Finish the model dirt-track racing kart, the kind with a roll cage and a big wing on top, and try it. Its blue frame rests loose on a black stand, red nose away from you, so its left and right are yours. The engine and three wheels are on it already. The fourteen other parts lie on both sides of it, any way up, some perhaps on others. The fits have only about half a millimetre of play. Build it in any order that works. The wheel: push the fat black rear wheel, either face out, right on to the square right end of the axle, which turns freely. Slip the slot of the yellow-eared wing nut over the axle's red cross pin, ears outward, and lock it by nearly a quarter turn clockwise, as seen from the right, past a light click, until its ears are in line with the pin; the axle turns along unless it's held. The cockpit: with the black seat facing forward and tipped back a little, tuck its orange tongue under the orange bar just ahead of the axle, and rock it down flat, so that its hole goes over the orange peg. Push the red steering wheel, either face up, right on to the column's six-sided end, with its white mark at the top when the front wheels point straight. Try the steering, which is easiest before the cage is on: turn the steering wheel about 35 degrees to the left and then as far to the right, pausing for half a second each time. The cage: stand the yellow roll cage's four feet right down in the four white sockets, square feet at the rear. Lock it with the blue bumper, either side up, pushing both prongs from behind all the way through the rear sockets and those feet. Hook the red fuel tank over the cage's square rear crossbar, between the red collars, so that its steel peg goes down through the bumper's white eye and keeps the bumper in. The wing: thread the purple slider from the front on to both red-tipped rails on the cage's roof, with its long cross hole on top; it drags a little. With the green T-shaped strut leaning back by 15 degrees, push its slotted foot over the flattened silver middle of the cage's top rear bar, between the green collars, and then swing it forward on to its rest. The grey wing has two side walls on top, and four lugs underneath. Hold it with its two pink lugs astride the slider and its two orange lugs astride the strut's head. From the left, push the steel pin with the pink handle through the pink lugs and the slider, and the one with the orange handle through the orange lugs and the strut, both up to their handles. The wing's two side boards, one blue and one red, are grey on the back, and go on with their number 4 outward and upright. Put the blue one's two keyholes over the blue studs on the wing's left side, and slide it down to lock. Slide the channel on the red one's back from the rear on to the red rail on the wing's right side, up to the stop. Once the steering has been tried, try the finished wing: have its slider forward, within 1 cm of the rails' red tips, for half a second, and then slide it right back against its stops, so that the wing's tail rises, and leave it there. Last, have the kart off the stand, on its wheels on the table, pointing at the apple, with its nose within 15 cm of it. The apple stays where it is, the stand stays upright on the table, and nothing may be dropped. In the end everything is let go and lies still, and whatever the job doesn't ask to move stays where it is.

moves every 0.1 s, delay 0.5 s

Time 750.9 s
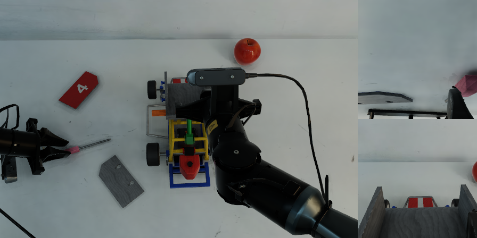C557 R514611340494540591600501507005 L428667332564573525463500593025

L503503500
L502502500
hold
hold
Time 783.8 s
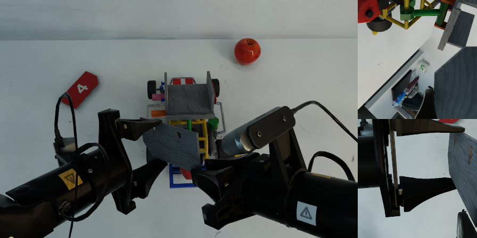C557 R507592288433560544572536559021 L491598303562543565489422562061

R494506504499500500500
R489511508498500501500
R487512509
R487512509
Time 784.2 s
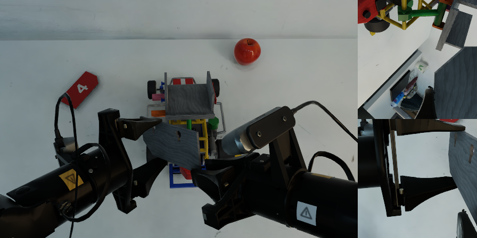C557 R507592288433560544572536559021 L491598303562543566489422561061

R489512508
R489512507
R490511505
R492510504
R492510503
R492510503
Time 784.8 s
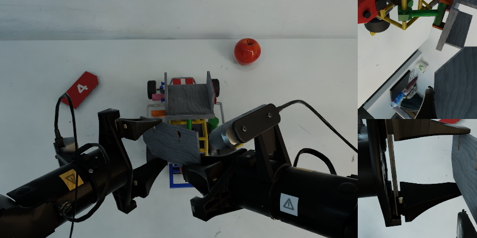C557 R503594291433560544572538559021 L491598303562543566489422561061

R492510502
R494509501
R495507500
R496506499
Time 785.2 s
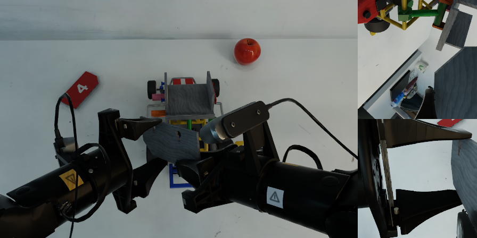C557 R502596293433560544572538558021 L491598303562543566489422561061

R497506499
R497506499
R497506499
R498505499
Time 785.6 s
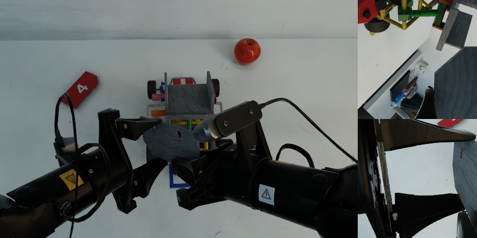C557 R500598294433560544572538558021 L491598303562543566489422561061

R499504499
R499502499
hold
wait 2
R501500501499500500480
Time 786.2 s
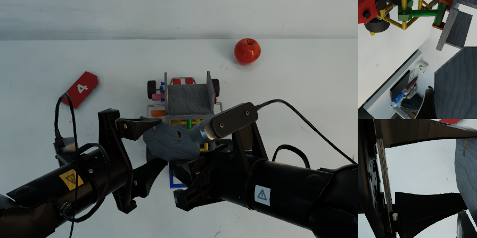C557 R499599294433560544572538558021 L491598303562543566489422561061

R501500501499500500480
R501500500499500500492
hold
hold
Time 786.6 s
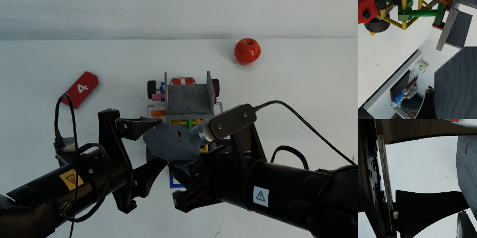C557 R499599294433560543572538559021 L491598303562543566489422561061

hold
L500501500500500500514
L499501500500500500511
L494497495500500500508
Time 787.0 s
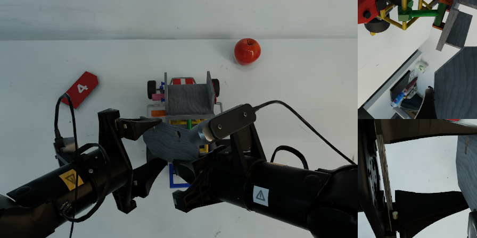C557 R499599294433560543572538559004 L491598303562543566489422561061

L490494491
R500498502 L488492488
R500499502 L490494490
L491496492
L491497493
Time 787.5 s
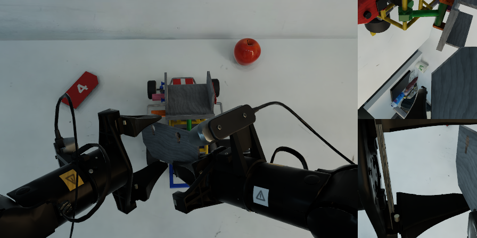C557 R499600293433561542571539558004 L491598303562543566489422561072

L491497492
L491497492
L491497493
L490497493
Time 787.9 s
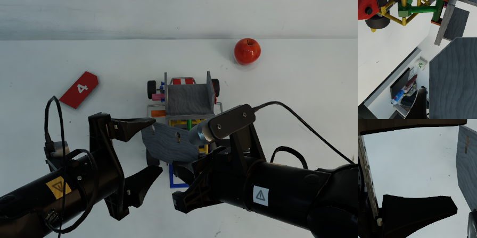C557 R499599293433561542571539558004 L489596300563542566489421561072

L492498494
L494499495
L496500497
L496501498
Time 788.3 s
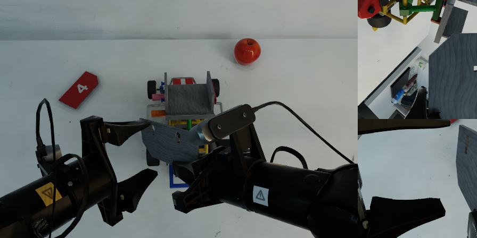C557 R499599293433561542571539558004 L488595298563542566489421561072

L496501498
L496500498
L497500499
hold
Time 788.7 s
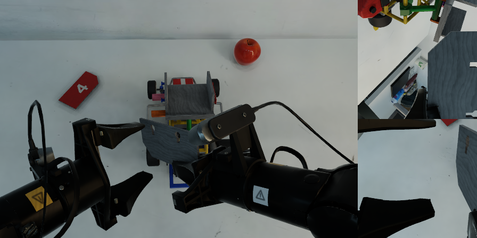C557 R499599293433561542571539558004 L486594297563542566489421561072

hold
hold
hold
L490506509494500503500
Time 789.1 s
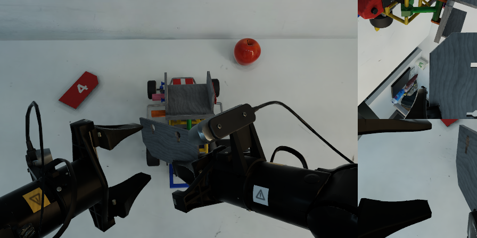C557 R499599293433561542571539558004 L486594296562543566489422561072

L479512517488499505500
L482511516489500504500
L488515521486502503500
L492518528483503502500
L495515524486502501500
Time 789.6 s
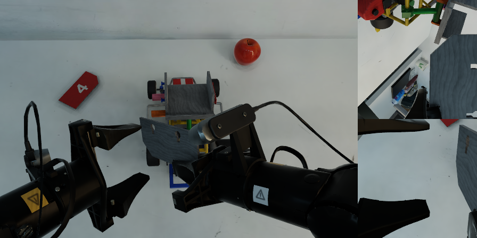C557 R499599294433561542571539558004 L484595297561544566489423562072

L498520523486502500500
L499524525485502500500
L499525526485502500500
L501530524486502500500
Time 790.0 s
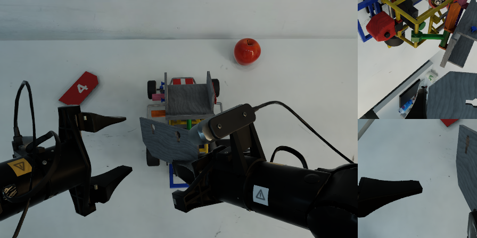C557 R499599294433561542571539558004 L478599303559555559492431572072

L503533522486502499500
L504536522486502499500
L504524515491501498500
L505526512492501498500
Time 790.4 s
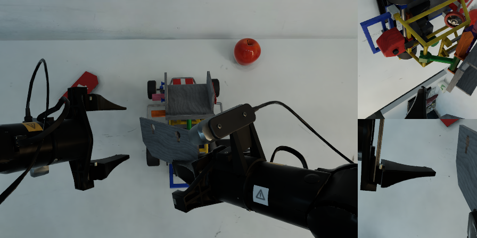C557 R499599294433561542571539558004 L476606311558566548494445583072

L507530512491501498500
L508538513489501499500
L506527509492500499500
L507528506493500499500
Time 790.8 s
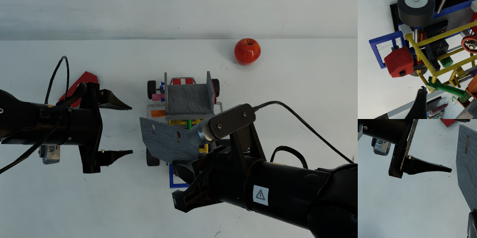C557 R499599294433561542571539558004 L475618318559572536495459591072

L508529505494500498500
L509533504494500498500
L508532503494500499500
L507527501495499499500
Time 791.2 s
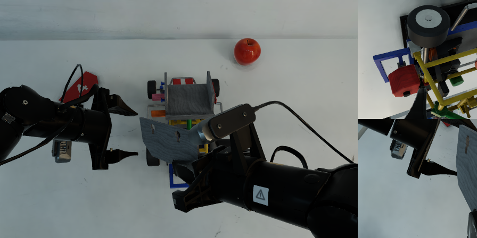C557 R499599294433561542571539558004 L476628321559576528495468595072

L507522500496499499500
L507519499
L507516499498500500500
L507514499
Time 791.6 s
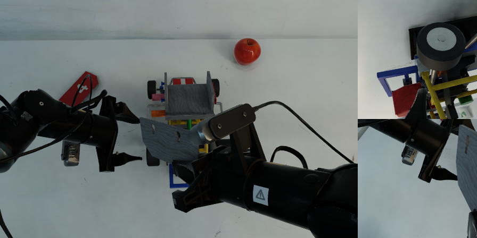C557 R499599294433561542571539558004 L477637323560577523495475597072

L506513498498500500500
L506513498
L506513498497500499500
L506512499
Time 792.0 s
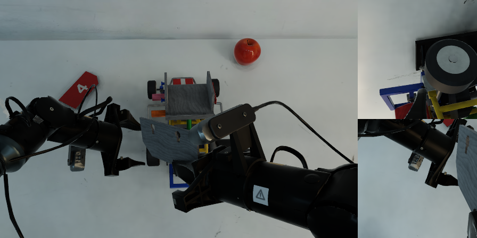C557 R499599294433561542571539558004 L478644323560578520494479598072

L505508499
L505506499
L504504499
L504504499
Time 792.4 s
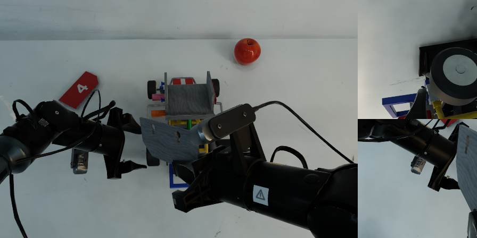C557 R499599294433561542571539558004 L479647322559578519494480598072

L504504499
L504504499
L504504499
L503503500
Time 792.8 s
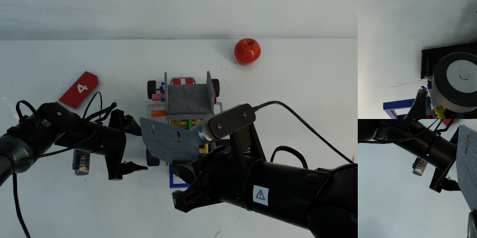C557 R499599294433561542571539558004 L479648322560578518494481598072

hold
hold
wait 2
R498495502505496495498
R495490504509492490498
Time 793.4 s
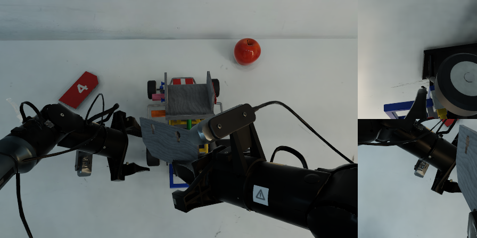C557 R499599294433561542571539558004 L480649322560578518494482598072

R494489506514489486498
R495491506515487484498
R496495507516487482498
R496497507516487482498
R497498508516488482498
R497498509515488482498
